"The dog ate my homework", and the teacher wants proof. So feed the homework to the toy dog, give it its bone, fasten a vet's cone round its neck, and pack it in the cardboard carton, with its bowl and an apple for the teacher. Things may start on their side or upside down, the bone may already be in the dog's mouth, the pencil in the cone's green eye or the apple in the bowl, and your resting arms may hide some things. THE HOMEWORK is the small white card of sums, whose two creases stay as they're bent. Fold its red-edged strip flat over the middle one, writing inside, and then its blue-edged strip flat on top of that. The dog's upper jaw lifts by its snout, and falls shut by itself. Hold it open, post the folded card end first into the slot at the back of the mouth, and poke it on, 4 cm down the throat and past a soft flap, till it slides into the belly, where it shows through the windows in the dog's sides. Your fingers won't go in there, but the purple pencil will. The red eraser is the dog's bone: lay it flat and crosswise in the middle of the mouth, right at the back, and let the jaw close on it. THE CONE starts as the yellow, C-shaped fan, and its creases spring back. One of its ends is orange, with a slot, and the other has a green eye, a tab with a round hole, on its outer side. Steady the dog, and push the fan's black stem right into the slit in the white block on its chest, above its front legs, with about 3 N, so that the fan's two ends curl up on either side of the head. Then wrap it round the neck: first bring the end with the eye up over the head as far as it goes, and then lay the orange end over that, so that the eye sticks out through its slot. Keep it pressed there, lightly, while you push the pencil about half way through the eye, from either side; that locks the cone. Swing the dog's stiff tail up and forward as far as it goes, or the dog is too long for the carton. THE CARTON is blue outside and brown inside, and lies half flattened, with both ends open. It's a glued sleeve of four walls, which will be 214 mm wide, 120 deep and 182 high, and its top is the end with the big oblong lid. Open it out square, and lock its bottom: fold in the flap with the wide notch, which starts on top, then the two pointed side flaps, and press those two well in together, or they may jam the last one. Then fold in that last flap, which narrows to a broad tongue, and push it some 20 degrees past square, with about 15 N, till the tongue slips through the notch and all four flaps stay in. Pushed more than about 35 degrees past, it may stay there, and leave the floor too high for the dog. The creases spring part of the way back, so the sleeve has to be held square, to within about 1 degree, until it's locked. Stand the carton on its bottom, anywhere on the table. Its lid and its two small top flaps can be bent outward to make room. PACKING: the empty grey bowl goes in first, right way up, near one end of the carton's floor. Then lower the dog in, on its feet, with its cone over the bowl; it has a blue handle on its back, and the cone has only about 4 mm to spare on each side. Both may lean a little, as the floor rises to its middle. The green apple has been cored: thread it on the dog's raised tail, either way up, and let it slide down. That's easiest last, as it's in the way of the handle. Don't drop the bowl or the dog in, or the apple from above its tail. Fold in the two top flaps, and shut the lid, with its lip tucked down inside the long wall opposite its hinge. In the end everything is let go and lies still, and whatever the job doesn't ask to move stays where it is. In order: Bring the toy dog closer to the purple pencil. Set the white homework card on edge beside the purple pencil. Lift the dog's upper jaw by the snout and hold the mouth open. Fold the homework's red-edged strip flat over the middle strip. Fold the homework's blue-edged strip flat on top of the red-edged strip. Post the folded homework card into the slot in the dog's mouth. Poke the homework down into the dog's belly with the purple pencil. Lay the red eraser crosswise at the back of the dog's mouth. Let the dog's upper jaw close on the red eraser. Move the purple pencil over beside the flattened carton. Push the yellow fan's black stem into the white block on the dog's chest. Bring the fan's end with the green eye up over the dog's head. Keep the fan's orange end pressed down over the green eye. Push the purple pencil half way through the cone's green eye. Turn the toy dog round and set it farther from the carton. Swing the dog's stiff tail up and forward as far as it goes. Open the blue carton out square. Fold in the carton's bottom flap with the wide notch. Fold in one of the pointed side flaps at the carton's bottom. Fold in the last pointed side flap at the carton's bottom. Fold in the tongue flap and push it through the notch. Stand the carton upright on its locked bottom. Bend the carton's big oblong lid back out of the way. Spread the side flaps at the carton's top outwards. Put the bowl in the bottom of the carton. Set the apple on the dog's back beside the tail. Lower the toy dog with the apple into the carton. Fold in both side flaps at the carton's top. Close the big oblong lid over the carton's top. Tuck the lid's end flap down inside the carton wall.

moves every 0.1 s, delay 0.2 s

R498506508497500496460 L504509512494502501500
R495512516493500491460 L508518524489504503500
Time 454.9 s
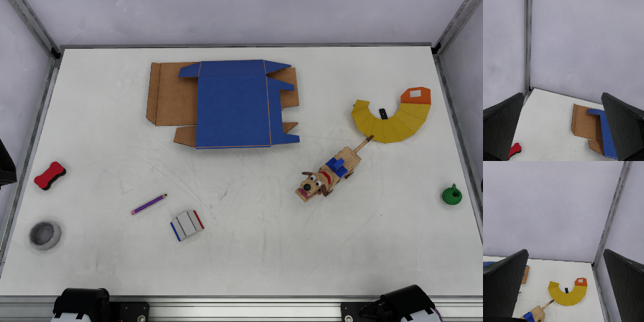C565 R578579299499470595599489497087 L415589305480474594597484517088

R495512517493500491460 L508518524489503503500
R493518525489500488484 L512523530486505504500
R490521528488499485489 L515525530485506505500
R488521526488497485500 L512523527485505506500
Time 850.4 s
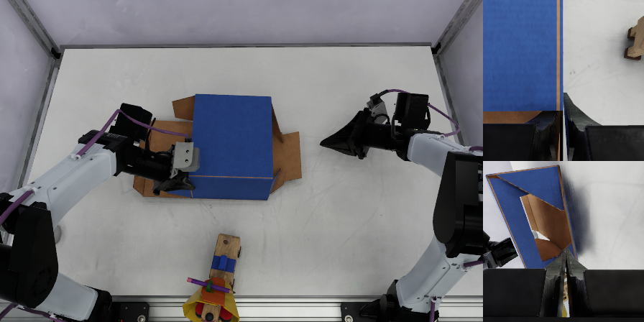C565 R549700356423548542544588480000 L473697326580560496498496400003

R500498496498500503500 L510501507502500494498
R500499496 L508502506502500495498
R500499496 L506504505502500496498
R500499496 L505504505502501496498
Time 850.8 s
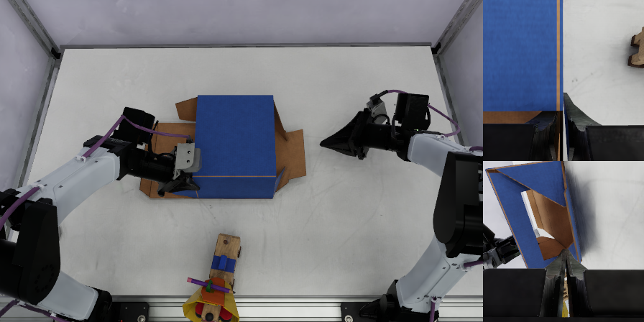C565 R548699356423547542543588480000 L475699327583556497499496400003

R500499496 L505504504502501497498
R500499496 L504504504502501497498
R500499496 L504504504502501497498
R501499497 L504504504502501497498
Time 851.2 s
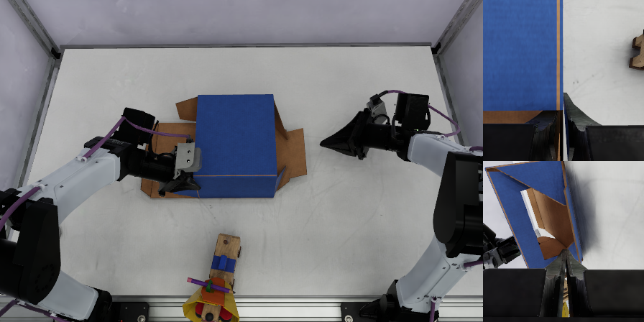C565 R548699356423547542542588479000 L475699327583555497499496400003

R500499498 L504504504502501497498
L504504504502501497498
L504504504502501497499
L504504503502501498498
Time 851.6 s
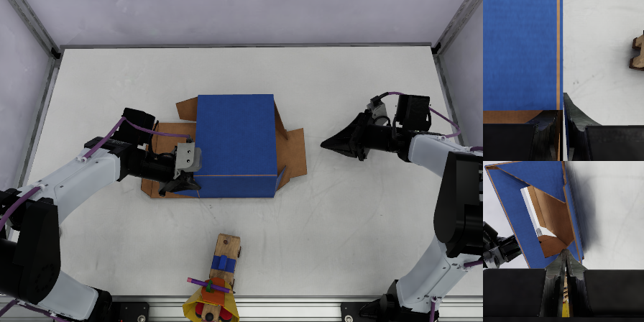C565 R549699355422547542541588478000 L475699327584555497500496400003

L504504503502501498498
R501508491 L504503503502501498498
R502518482 L504501503502501498498
R502526475 L504501503502501498498
R502526475 L504502503502501498498
R497522484505499498500 L504502503502501498498
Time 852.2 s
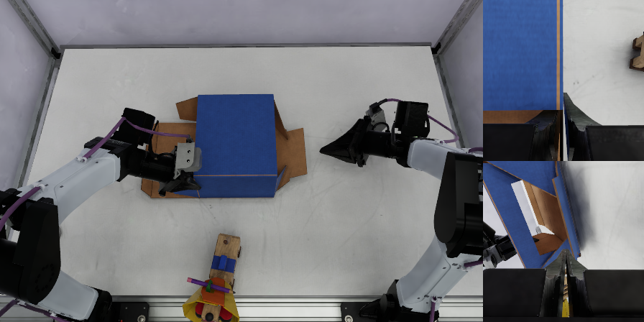C565 R548703351421547540540588475000 L475699327584555498500496400003

R492520491507499498500 L504502503502501498498
R486517497507499498500 L503502503502501498498
R481517500506499498500 L503501503502501498498
R476513502504499498500 L504502503502501498498
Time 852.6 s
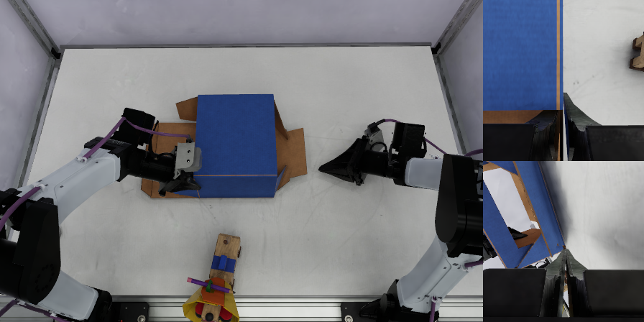C565 R548710343422547541539588474000 L475699327584555498500496400003

R476510504503500498500 L504502503502501498498
R478505507502502497500 L504502503502501498498
R479502507501503497500 L504502503502501498498
R482496507501504497500 L504502503502501498498
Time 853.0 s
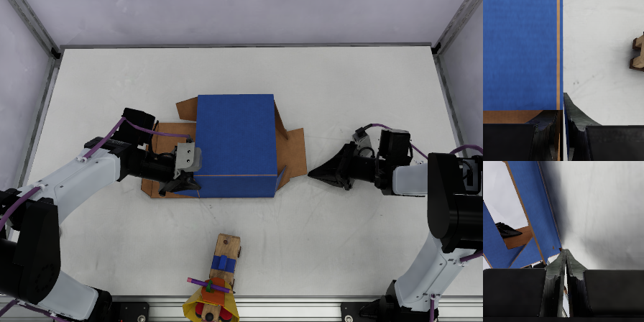C565 R541713342420545539539590478000 L475699327584555498500496400003

R485490507501504497500 L504501503502501498498
R488484508501504497500 L504502503502501498498
R488477509503503497500 L504502503502501498498
R486476508503503497500 L504502503502501498498
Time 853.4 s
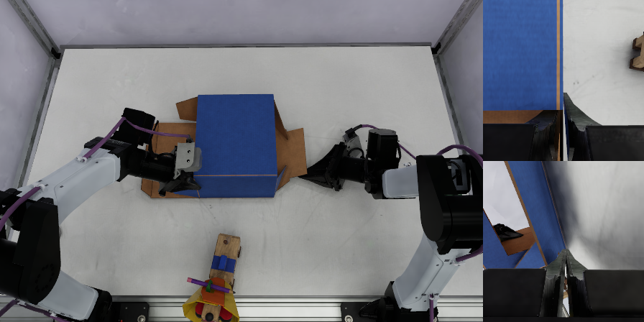C565 R535713341420545539539589477000 L475699327584555498500496400003

R482475506502502498500 L503502502
R476474505 L503502501
R472472504503499500500 L503502500
R475474505504498501500 L503502499
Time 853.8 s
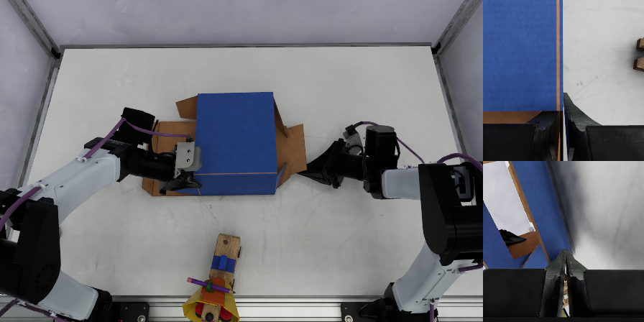C565 R534710342423549542541587474000 L475699328584554499500498400003

R476474507505498502500 L503502498
R479476509505499502500 L503502498
R480477511506500501500 L503502498
R481477512507500501500 L503502498
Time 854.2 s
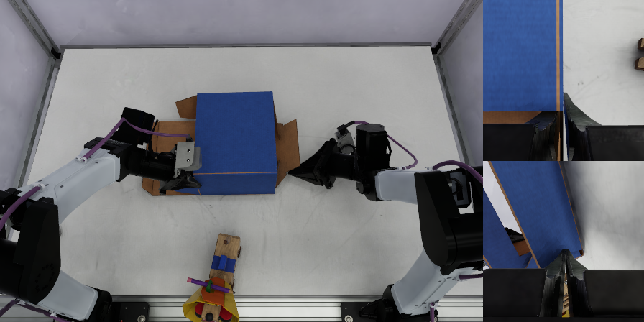C565 R529708340423550540542587473000 L475699329584554499500499400003

R483477514508500501500 L503502498
R483477515508500501500 L503502498
R480476514509500501500 L503502498
R478476514509499501500 L503502498
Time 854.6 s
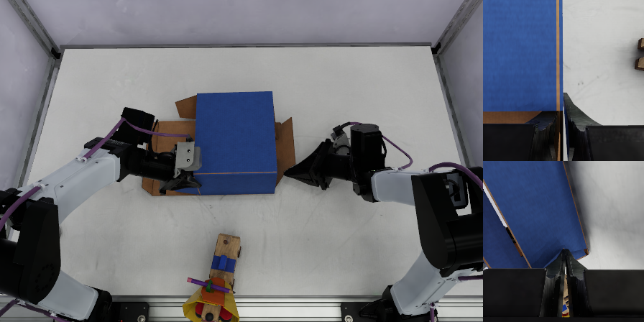C565 R527707340423550539541586471000 L475699329584554499500498400003

R480476514510499501500 L503502498
R485477515510500500500 L503502498
R491479518510501500500 L503502497499502498498
R494479519510502500500 L503502497499502498498
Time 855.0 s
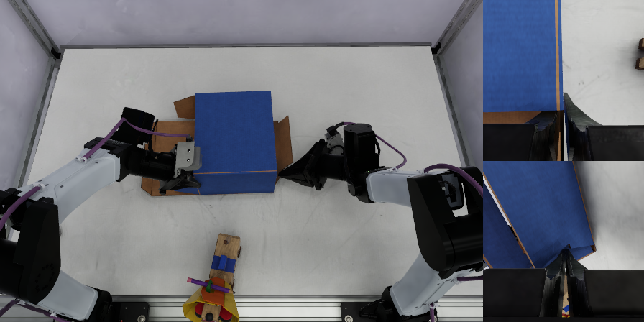C565 R523706339422550537541586471000 L475699329584555500500499400003

R494479519510502500500 L503502497499502498498
R495479519510502500500 L503501497499502498498
R494479519510502500500 L503502497499502498498
R494479519511502500500 L503501497
R494479519511502500500 L503501497499502498498
R495479519511502499500 L503502497
R495479519511502499500 L503502497499502498498
R495479519511502499500 L503501497
R495480519511502499500 L503501497
R495479519511502499500 L503502497
R495480518510501500500 L503501497
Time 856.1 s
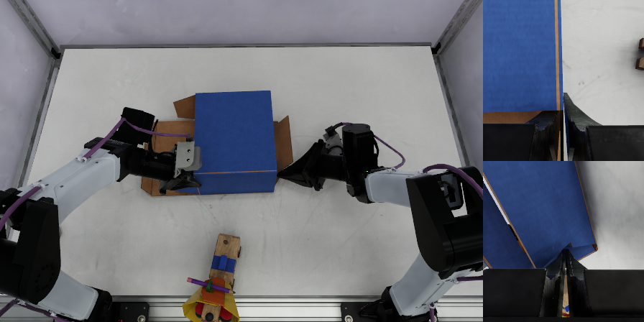C565 R522706339422550537541586470000 L475699329584555500500499400003

R495482517509501500500 L503502496498502498498
R495482516509501500500 L503502496498502498498
R495483516509501500500 L503501496498502498498
R495483516509501500500 L503501496
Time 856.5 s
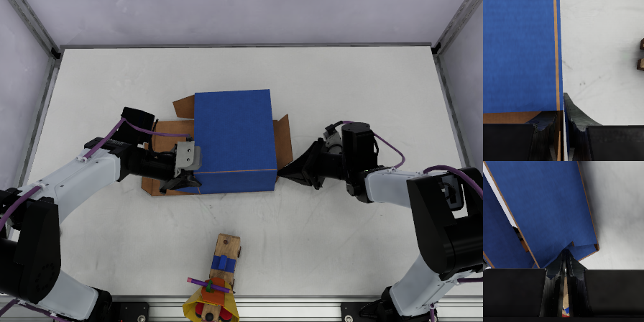C565 R522706339422550538541586471000 L475699329584554500500499400003

R495483516509501500500 L503501496498502498498
R495483516509501500500 L503501496498502498498
R496483516509501500500 L503501496498502498498
R496484514508501500500 L503501496
R498487511507501501500 L503501495498502499498
R498490508506501501500 L503501494498502499498
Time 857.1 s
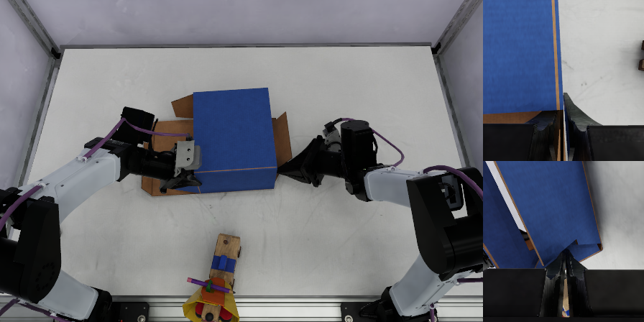C565 R521704341422549539542587473000 L476699330584554500501500400003

R498490507505500501500 L502501494498502499498
R498490507505500501500 L502501494498502499498
R507486502505500501500 L502501494498502499498
R516481497505500501500 L502501494498502499498
R524477492505500501500 L502501494498502499498
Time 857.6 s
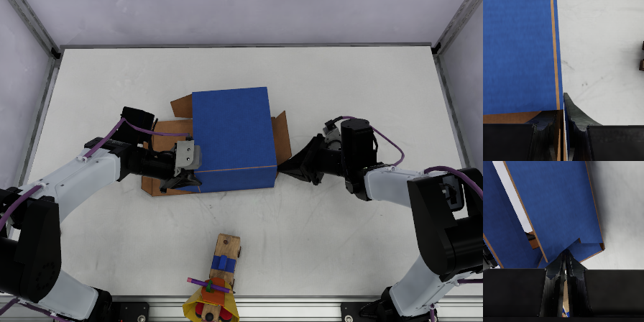C565 R521704341422549540542587474000 L476699330584554501501500400003

R531480485 L502501494498502499498
R534497479497498499500 L502501495
R534513474491496498500 L502501495
R535528477488495498500 L502501495
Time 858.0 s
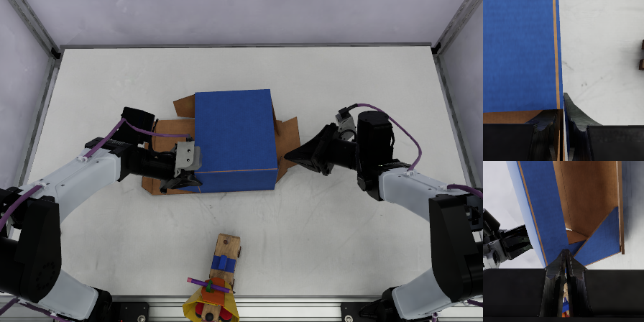C565 R527691344423541548539591485000 L476699330584554500499501400003

R536534483488494499500 L501501495497501499498
R536535490490494500500 L501501495497501499498
R534536495491493501500 L502501495497501499498
R526539496492493501500 L501501496497500500498
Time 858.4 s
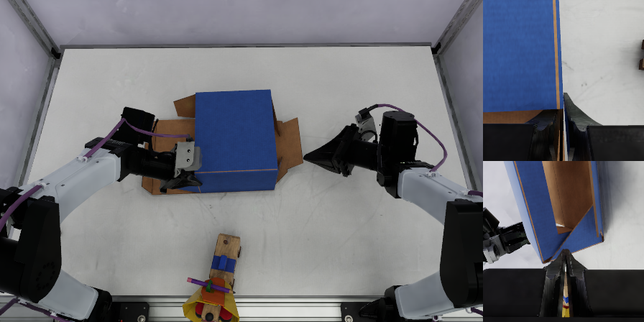C565 R538693344424544547541590483000 L476699330584554500499501400003

R518540497493493502500 L501501496497500500498
R508541498493494502500 L501501496497500500498
R502542500493495503500 L501501496497500500498
R498538500494496503500 L501501496497500500498
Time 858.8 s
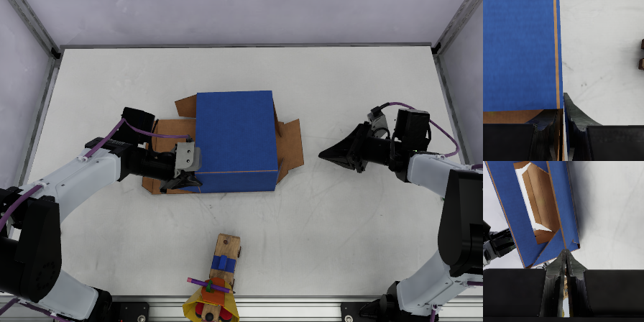C565 R547701349424546545543589483000 L476699329585553499499501400003

R496534502496497503500 L501501496497500500498
R490525499496497503500 L501501496497500500498
R484519496496497503500 L501501496497500500498
R478514493495497503500 L501501496497500500498
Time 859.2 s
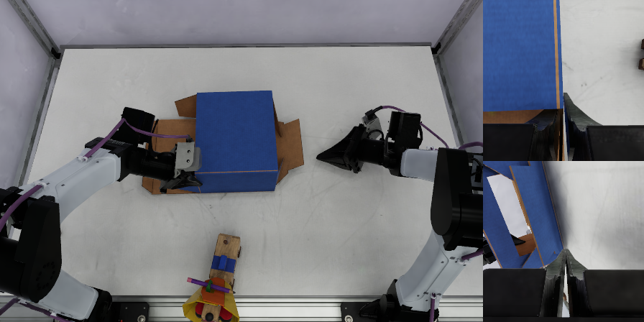C565 R547710352423547543543588482000 L476699329585553499499501400003

R477512492495498502500 L501501496497500500498
R478512491493500502500 L501501496497500500498
R480513490492501501500 L501501496497500500498
R484511489491502501500 L501501496497500500498
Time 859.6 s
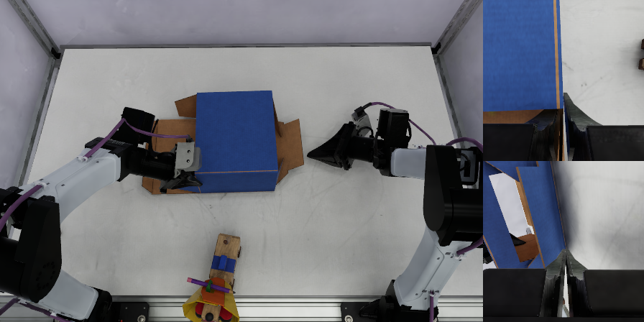C565 R541709353420544542542590487000 L476699329585553499499501400003

R487508487490502500500 L501501496497500500498
R491503486490502500500 L501501496497500500498
R492499486491502499500 L501501496497500500498
R491495486492502499500 L501501496497500500498
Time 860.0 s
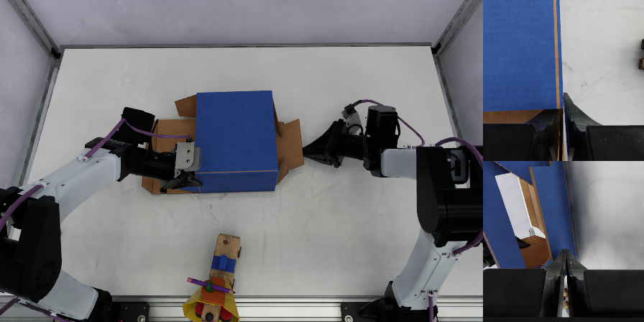C565 R535708354420543541541590486000 L476699329585553499499501400003

R487491485493501500500 L501501496497500500498
R482490484493500501500 L501501496
R480492484492499502500 L501501497
R481495484492499502500 L501501497
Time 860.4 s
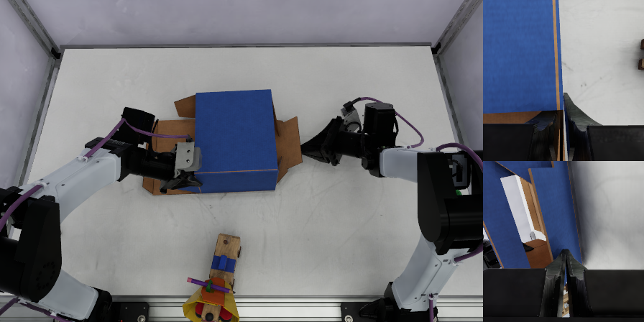C565 R533704355422545543543589485000 L476699329585553499498501400003

R484499485492499502500 L501501497
R485499485492499502500 L501501497
R487501485493498502500 L501501497
R487501485493498502500 L501501497
